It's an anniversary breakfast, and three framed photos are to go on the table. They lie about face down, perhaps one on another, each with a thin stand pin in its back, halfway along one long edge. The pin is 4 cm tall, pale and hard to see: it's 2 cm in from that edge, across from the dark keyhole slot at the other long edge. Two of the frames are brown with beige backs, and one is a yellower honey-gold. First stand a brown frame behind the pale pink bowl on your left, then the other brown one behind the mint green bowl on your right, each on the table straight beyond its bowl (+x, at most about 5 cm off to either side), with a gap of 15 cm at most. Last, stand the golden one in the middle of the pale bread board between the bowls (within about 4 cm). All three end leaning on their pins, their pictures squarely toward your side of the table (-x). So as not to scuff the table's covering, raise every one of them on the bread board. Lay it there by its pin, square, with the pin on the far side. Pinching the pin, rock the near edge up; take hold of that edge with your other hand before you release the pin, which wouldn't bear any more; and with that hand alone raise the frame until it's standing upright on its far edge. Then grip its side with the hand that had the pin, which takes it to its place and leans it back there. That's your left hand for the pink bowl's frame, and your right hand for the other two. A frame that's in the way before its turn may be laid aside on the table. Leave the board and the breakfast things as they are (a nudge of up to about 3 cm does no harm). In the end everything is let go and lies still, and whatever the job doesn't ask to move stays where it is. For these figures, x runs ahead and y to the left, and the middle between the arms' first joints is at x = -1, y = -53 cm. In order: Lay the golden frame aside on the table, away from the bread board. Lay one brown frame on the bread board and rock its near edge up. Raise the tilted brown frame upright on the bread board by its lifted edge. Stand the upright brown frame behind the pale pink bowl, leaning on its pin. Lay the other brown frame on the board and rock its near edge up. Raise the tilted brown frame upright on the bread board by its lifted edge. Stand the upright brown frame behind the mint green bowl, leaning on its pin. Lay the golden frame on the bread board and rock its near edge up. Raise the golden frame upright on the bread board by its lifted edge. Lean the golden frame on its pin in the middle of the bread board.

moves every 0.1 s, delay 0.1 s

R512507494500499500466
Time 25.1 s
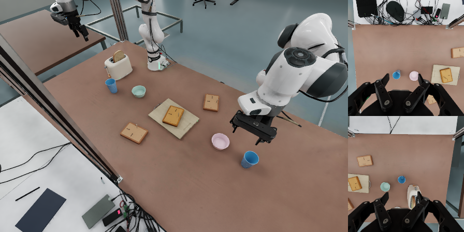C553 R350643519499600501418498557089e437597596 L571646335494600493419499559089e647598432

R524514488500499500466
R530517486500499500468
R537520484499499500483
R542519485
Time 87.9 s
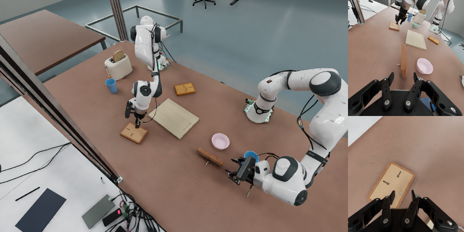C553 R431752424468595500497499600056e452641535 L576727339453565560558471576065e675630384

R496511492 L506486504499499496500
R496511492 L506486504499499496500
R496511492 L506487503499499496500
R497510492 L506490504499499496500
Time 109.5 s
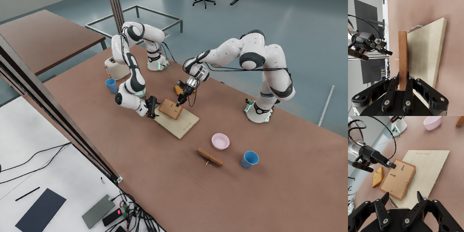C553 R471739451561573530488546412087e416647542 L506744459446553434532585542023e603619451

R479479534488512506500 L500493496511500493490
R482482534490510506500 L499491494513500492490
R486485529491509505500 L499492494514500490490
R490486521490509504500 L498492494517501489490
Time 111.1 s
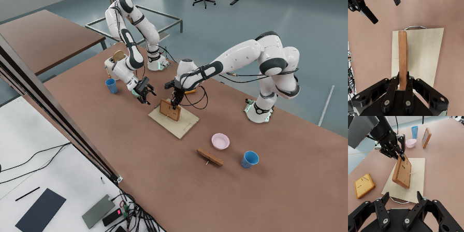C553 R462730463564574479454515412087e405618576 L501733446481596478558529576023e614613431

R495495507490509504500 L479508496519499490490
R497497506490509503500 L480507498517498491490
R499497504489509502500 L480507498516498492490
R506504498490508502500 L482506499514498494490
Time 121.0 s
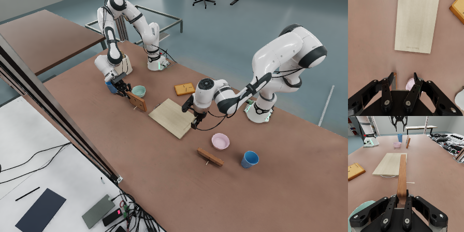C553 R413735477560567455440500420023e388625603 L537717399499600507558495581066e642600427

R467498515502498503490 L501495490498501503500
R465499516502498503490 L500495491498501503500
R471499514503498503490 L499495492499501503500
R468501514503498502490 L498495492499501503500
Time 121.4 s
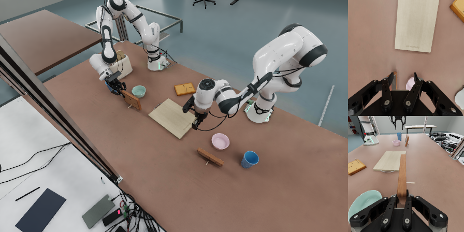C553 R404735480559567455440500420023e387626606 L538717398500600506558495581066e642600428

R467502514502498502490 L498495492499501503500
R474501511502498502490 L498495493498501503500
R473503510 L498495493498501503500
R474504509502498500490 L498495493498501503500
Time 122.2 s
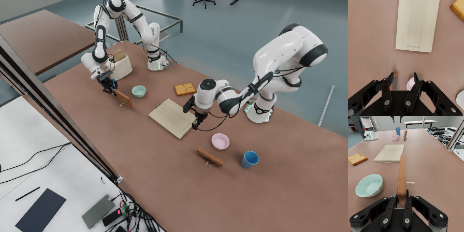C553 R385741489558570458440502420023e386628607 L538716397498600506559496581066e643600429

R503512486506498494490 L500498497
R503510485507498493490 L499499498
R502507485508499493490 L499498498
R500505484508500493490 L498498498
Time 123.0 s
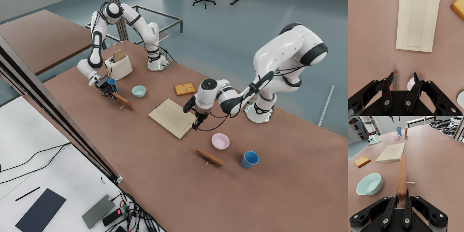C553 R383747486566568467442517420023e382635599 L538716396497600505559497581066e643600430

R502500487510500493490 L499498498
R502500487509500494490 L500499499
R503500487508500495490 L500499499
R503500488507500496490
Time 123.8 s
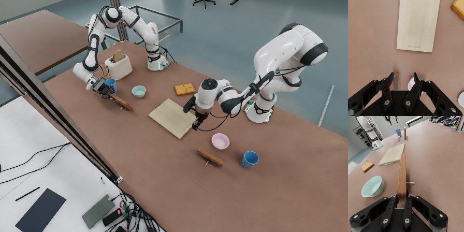C553 R382747485571566474444529423023e380639594 L538715396497600505559498581066e643599430

R505500492
R506500492
R506500492
R506500492
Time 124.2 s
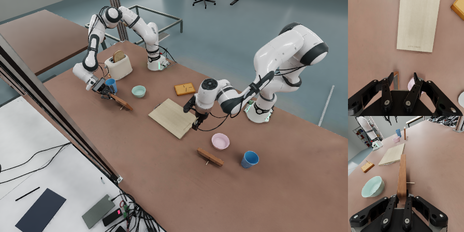C553 R382747484571566474444530423023e380639593 L538715396497600505559498581066e643599430

R505500493
R505500494
R504500495
R504500495
R504500495
R504500495
R504500495
R504500495
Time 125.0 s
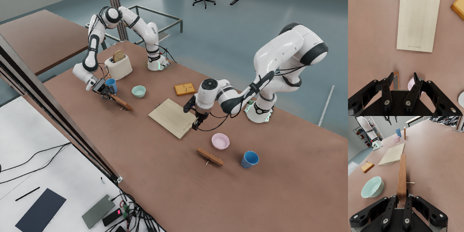C553 R383747483571566474444530423023e380639592 L538715396497600505559498581066e643599430

R504500496
R503500498
hold
hold
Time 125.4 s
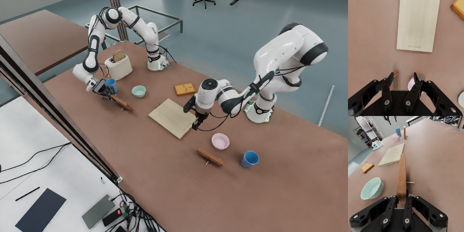C553 R384747482571566475444531423023e381640591 L538715396497600505559498581066e643599430

R499499502
R499499502
R499499502
R499499502
R499499502
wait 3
R499499502499500500540
R500499502499500500540
R500499501499500500540
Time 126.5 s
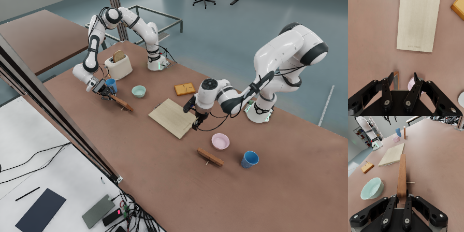C553 R383747482571566475444531423034e381640591 L538715396497600505559498581066e643599430

R501499501499500500531
R501498500499500500519
R502498499499500500507
R502497499
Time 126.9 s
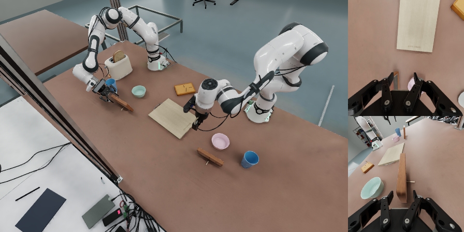C553 R383747483571566475444532424065e381640591 L538715396497600505559498581066e643599430

R502497499
R502497499
R502497499
R502497499
R502497499
R502497499
R492488503
R482480507
R472471511
R466465514
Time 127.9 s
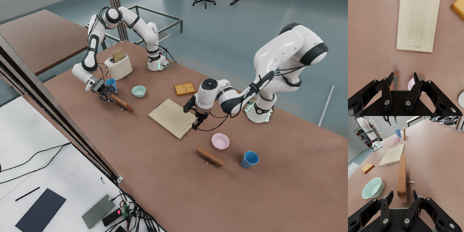C553 R380744483571565475444531423065e381639592 L538715396497600505559498581066e643599430

R469456513
R475449511
R489442506501498502500
R501438503502497503500
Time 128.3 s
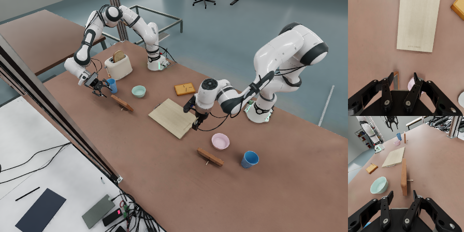C553 R371731487572564474444531423065e382636595 L538715396497600505559498581066e643599430

R518447501504494506500
R532458501506492508500
R534472502506492508500
R540484504507491510500
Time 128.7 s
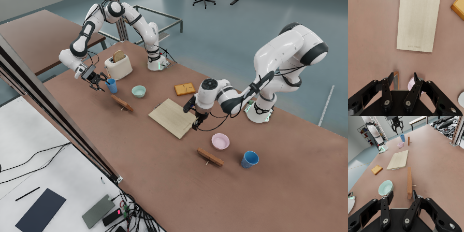C553 R377716485571568480449530419065e387628595 L538715396497600505559498581066e643599430

R543492505508489511500
R540496506508490511500
R541498507508489512500
R540499508508488514500
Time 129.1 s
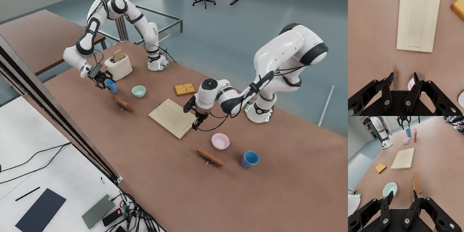C553 R391713484569572490456530416065e393622592 L538715396497600505559498581066e643599430

R535499509507489513500
R536499509506489513500
R537500509506489513500
R532501508505490512500
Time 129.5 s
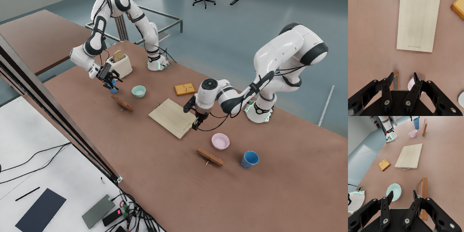C553 R404712485564577501464531412065e399617589 L538715396497600505559498581066e643599430

R534502508504489512500
R536502508503489512500
R531502507503490511500
R533503507502489511500
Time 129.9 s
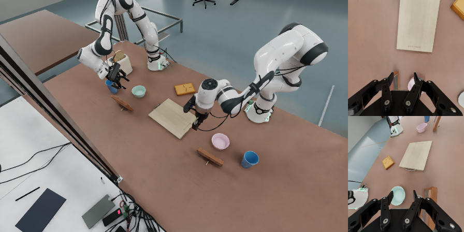C553 R417711486560580510473532409065e405613587 L538715396497600505559498581066e643599430

R534504507501489511500
R530504506500490510500
R532504507499490510500
R533504507499489510500
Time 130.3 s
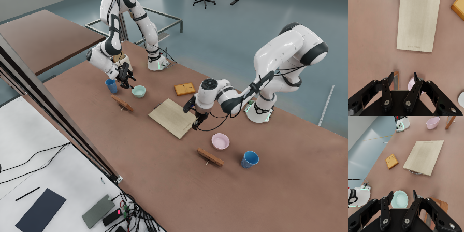C553 R429711488556581517481533407065e410610585 L538715396497600505559498581066e643599430

R529504507499490509500
R532504507498489509500
R533504506497489508500
R530503506496489508500
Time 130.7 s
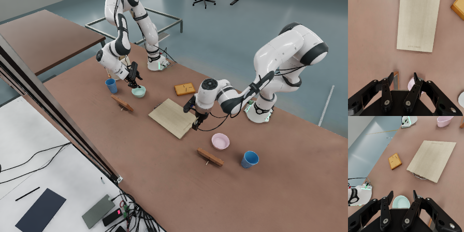C553 R442711490551583523490533406065e415608584 L538715396497600505559498581066e643599430

R532503506495489507500
R534503507495488507500
R530502506495490506500
R534502507494490506500
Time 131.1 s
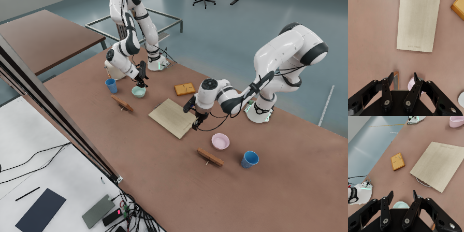C553 R452712492547584526498531405065e419606584 L538715396497600505559498581066e643599430

R536502506494489505500
R532502506494490505500
R533502507493490505500
R535502507492490505500
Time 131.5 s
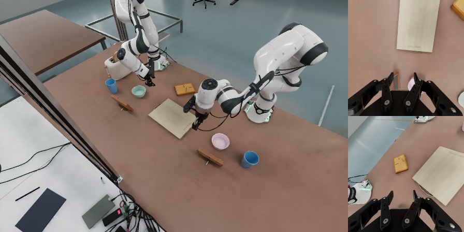C553 R466712495543585529508528404065e425603584 L538715396497600505559498581066e643599430

R530503506493490505500
R530505507492490505500e545486509
R531506507492490505500
R527506506492491504500
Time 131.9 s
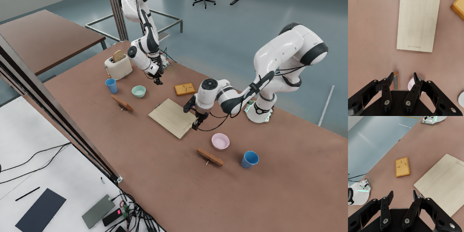C553 R479711499540587529517524404065e432601585 L538715396497600505559498581066e643599430

R528510506492491505500
R529514506491491504500
R526515504491491504500
R528518505491491504500
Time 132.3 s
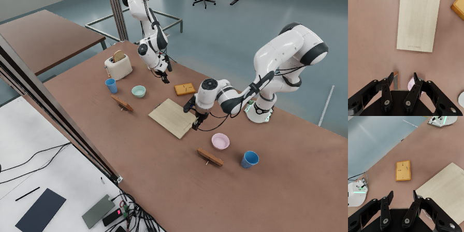C553 R490713503536589528526519405065e437599587 L538715396497600505559498581066e643599430

R530521505491491503500
R526520503491492503500
R528524503491492503500
R530526503490491503500
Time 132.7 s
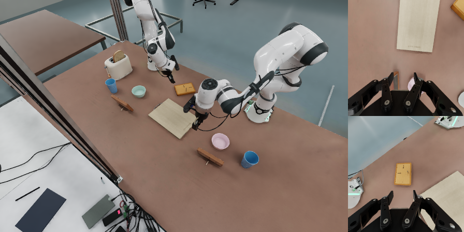C553 R499717507534590526532515406065e440598588 L538715396497600505559498581066e643599430

R528525501491492503500
R529527501490491504500
R526528499490492504500e539499497
R523526496489492505500e526501493
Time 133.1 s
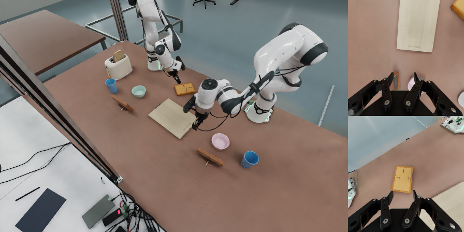C553 R510725512533591524540509409065e446598587 L538715396497600505559498581066e643599430

R516518494491494504500
R513513494492495503500
R509511493493496502500
R509510494494496502500
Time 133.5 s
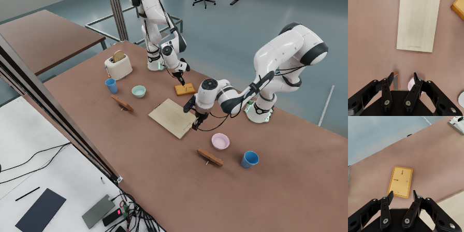C553 R515730513529594520545505411065e450598585 L538715396497600505559498581066e643599430

R511509496495497501500
R513508497496498500500
R513507496496498500500
R512507496496498500500
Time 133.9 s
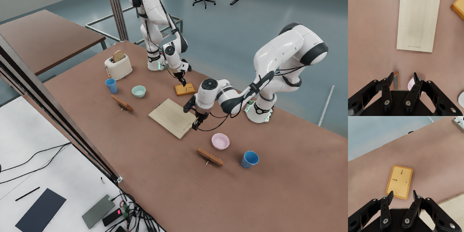C553 R518733513527595518547503412065e451599583 L538715396497600505559498581066e643599430

R512506496497498499500
R512506496497499499500
R510505495497499499500
R507504495
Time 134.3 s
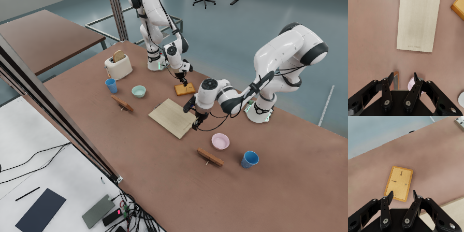C553 R520734514527595517549502413065e450599582 L538715396497600505559498581066e643599430

R505502494
R504501493
R503501493
R503501493
R503501493
R503501493
R503501493
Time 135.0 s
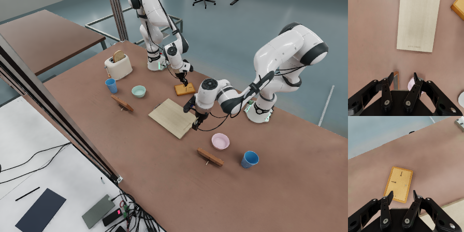C553 R520735514527595517549501413065e449600581 L538715396497600505559498581066e643599430

R504501495
R503500497
R503500498
R501499498
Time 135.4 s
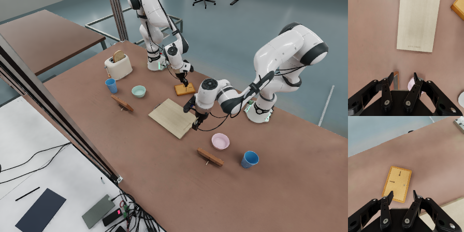C553 R521735513527595515549500413065e449600580 L538715396497600505559498581066e643599430

R501499498
R501499498
R501499498
R501499498
R501499498
R501499498
R501498498
R501498498
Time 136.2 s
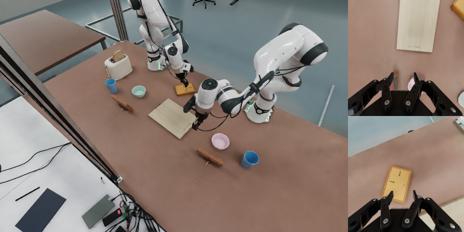C553 R521736513527595515549500413065e449600579 L538715396497600505559498581066e643599430

R504507501500500500491
R507517503500500500491
R510525506501500500491
R512530509
R512531509
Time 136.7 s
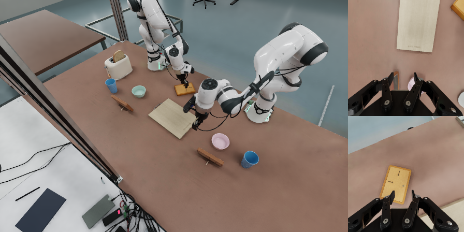C553 R523741514526596514549500413056e448603574 L538715396497600505559498581066e643599430

R510528507
R507521504
R505517503
R503513501
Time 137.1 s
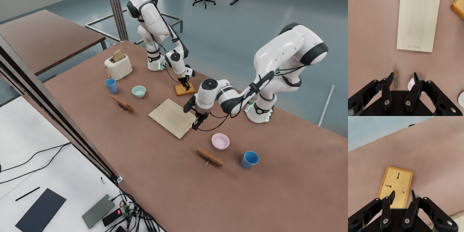C553 R526749516527595516549501413055e447607567 L538715396497600505559498581066e643599430

R503510500
R502507499
R502506499
R502506498
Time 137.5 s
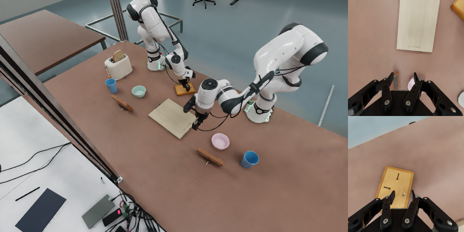C553 R527753517527595517549501413055e447609563 L538715396497600505559498581066e643599430

R502506498
R502505498
R502502498
R501499497
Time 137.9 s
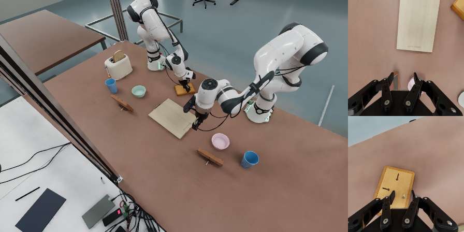C553 R527755518527595517549501413055e448610562 L538715396497600505559498581066e643599430

R500497496
R499496495
R499496495
R499496495
R499496495
R499496495
R499497496
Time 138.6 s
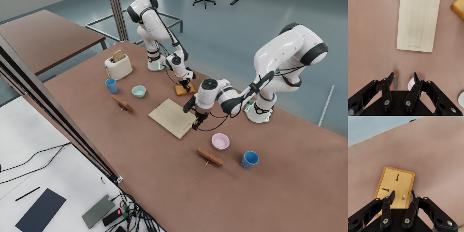C553 R527755517527595517549501413055e448610561 L538715396497600505559498581066e643599430

R499497497
R498498499
R498498500
R498499500
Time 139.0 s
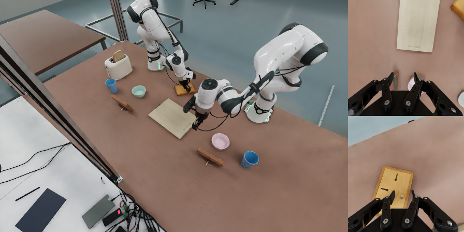C553 R528755516527595516549501413055e448610561 L538715396497600505559498581066e643599430

R498499500
R498499500
R498499500
R498499500
R498499500
R498499500
R498499500
R498499500500500500460 L500500500500500500508
R498499500500500500460 L500500500500500500508
R498499500500500500460 L500500500500500500508
R498499500500500500462
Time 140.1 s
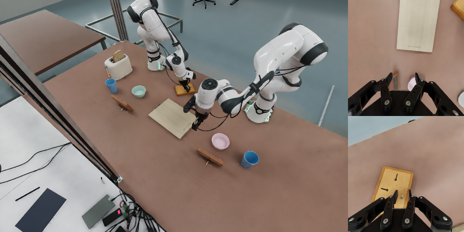C553 R528755516527595516549501413023e448610561 L538715396497600505559498581074e643599430

R498499500500500500477
R498499500500500500488
R498499500500500500493
R498499501500500500493
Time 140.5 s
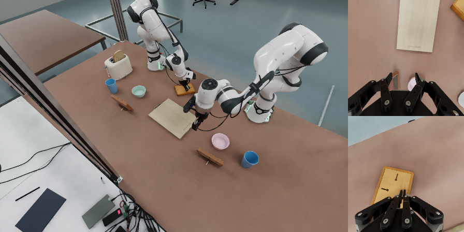C553 R527755516527595516549500413007e448610561 L538715396497600505559498581074e643599430

R499499501500500500493
R500499502
R500499502
R500499503
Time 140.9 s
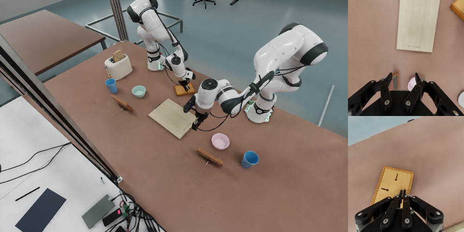C553 R527755516527595516548500412007e447610561 L538715396497600505559498581074e643599430

R500499503
R500487502
R500475502
R496465495500502501493
R490459488500505502493
R482462477499509503493
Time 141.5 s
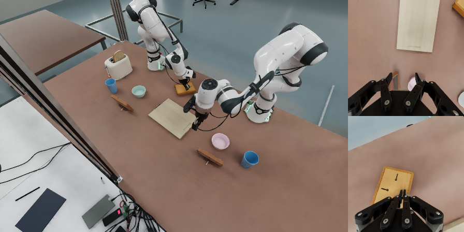C553 R527748514529594516546501411007e446608565 L538715396497600505559498581074e643599430

R478468469499512503493
R482477474499510503493
R483483471500512502493
R484486468501514501493
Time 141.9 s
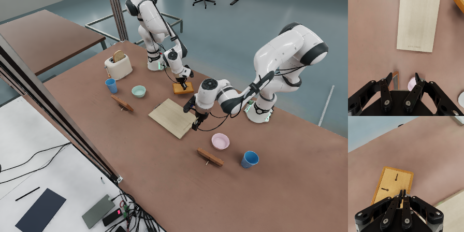C553 R521742506528596511537500407007e446605570 L538715396497600505559498581074e643599430

R487488473501513501493
R485490469502514500493
R485492466502515500493
R489494471502512500493
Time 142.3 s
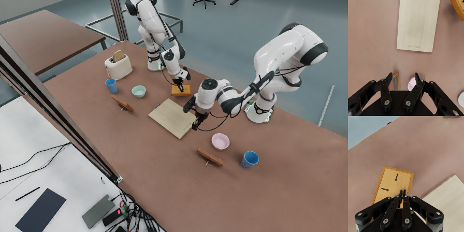C553 R515740497528596507525500403007e445605570 L538715396497600505559498581074e643599430

R489496468502513500493
R490497465502514499493
R495499471502512499493
R493501467502513498493
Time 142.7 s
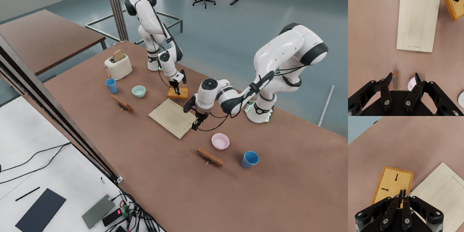C553 R508738487527596502509500400007e444606569 L538715396497600505559498581074e643599430

R492502464502514498493
R494503468502511498493
R493504464502512498493
R491504462502513497493
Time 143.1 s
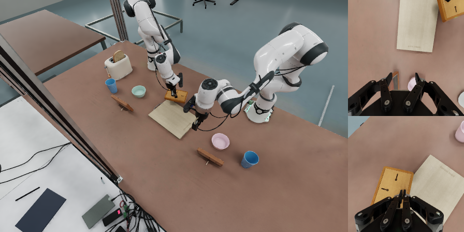C553 R502738478528596499496500400007e443607566 L538715396497600505559498581074e643599430

R495505468502511498493
R493506466502512497493 L495503514497500499500
R492507464503513497493 L491506527493500499500
R494507467502512498493 L489507531492500499500
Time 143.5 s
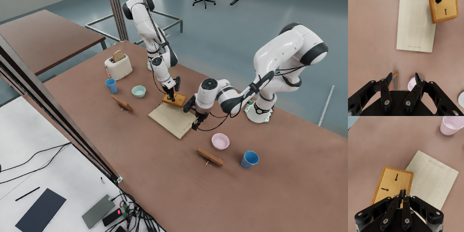C553 R497738468529596495483500401007e441610563 L537716398497600505559498580074e643599431

R493508465502512498493 L487509537489500498500
R492510464502512498493 L487509537487500499500
R495510469502511498493 L488508531489500499500
R496516472502509498493 L488508532489500501500
